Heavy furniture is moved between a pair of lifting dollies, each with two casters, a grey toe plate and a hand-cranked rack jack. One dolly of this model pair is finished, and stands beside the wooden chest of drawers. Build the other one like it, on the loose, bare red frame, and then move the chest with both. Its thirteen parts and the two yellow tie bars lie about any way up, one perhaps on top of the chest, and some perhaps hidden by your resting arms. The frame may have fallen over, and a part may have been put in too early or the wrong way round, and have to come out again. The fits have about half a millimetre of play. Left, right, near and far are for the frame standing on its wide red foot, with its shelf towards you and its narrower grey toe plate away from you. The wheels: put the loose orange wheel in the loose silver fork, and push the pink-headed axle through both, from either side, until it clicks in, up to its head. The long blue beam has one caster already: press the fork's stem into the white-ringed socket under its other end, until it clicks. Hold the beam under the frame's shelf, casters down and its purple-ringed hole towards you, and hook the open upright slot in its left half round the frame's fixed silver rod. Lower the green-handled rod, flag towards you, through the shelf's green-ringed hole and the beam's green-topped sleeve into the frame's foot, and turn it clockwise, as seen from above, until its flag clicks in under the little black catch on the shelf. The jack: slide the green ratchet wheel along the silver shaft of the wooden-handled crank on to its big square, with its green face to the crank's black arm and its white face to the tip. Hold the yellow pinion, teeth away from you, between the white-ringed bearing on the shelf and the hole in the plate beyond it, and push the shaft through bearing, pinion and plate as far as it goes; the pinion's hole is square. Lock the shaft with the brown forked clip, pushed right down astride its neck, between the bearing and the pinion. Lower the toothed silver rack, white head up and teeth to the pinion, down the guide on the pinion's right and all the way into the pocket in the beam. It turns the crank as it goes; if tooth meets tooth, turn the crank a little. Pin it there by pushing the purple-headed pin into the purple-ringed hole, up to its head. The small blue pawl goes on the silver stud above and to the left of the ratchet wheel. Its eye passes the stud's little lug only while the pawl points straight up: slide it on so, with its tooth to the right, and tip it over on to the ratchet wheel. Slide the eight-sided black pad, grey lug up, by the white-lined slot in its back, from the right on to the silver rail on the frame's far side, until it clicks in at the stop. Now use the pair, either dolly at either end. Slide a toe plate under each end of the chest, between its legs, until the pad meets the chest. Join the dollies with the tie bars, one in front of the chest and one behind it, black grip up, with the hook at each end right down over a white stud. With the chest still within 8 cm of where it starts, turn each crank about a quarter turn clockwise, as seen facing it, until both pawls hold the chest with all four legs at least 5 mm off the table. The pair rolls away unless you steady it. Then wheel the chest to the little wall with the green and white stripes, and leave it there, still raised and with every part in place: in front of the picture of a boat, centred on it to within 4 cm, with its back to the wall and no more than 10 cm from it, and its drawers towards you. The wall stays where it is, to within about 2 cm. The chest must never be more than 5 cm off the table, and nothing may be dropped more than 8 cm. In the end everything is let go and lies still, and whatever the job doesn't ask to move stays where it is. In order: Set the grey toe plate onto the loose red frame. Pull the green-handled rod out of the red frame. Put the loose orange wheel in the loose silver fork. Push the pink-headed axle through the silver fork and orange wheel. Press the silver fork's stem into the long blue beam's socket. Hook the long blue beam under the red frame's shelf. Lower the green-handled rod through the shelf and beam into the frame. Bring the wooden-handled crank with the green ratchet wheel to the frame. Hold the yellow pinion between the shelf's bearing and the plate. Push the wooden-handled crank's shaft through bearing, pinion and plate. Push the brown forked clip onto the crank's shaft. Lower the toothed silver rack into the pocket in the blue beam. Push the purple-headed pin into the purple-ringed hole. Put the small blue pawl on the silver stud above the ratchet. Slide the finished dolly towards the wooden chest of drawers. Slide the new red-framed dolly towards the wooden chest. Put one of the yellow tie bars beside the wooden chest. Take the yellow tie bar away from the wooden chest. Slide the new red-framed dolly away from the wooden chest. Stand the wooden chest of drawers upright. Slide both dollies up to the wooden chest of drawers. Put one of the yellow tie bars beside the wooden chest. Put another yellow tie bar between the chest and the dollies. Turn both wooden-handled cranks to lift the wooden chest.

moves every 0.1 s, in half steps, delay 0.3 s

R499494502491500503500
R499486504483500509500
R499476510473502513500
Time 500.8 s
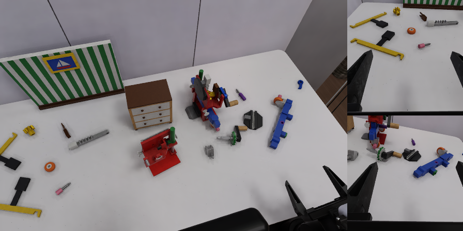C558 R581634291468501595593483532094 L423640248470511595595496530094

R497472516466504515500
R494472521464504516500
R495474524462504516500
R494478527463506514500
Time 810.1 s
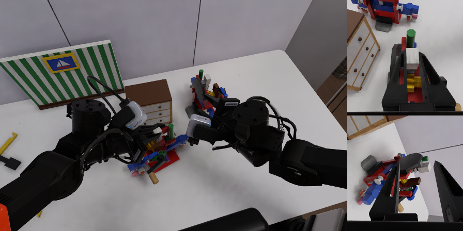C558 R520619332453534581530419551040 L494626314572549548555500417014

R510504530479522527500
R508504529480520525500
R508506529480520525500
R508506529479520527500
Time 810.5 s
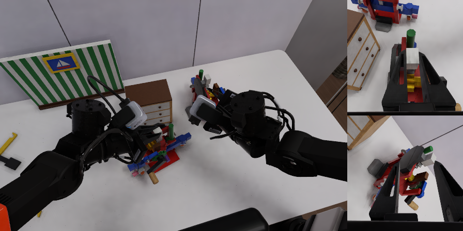C558 R522619337459538583553435555040 L494626314572549548555500417014

R508506529479520527500
R508506529481522528500
R508506529481522528500
R508508529481520528500
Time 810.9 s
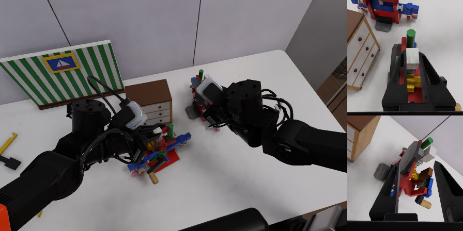C558 R524620342463541583570453554040 L494626314572549548555500417014

R508506529482518526500
R509506526486516521500
R506506521489514517500
R503504511493506510500
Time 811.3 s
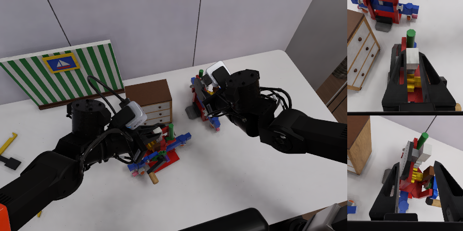C558 R526621348467546583586479546040 L494626314572549548555500417014

R503504511493506508500
R507502512492508512500
R506502516492510514500
R508502517490510514500
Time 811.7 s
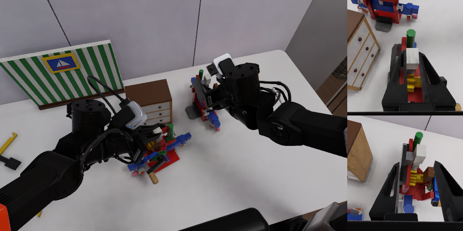C558 R527622350468548582591489541040 L494626314572549548555500417014

R503502511493506508500
R502502507
hold
hold
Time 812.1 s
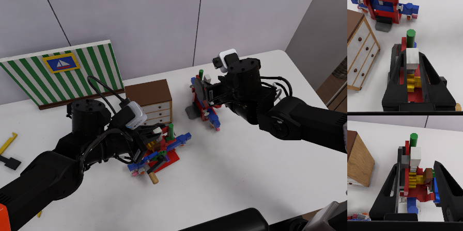C558 R529622353469549581593499536040 L494626314572549548555500417014

hold
R495510511498500501492
R490516518497500503492
R490520520498500501495
R490518518
R492512514
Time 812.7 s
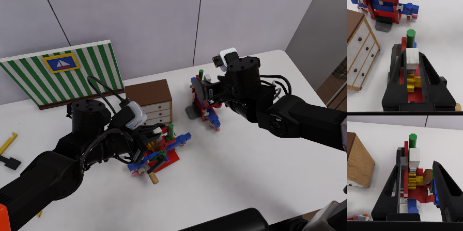C558 R528624354469550581593500536033 L494626314572549548555500417014

R494508515
R494508515
R495508515
R494508513
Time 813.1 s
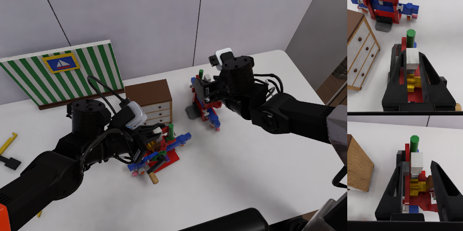C558 R527627357469551580593501535032 L494626314572549548555500417014

R498506508
R499506504
R500506500498500499468
R500506500498500499468
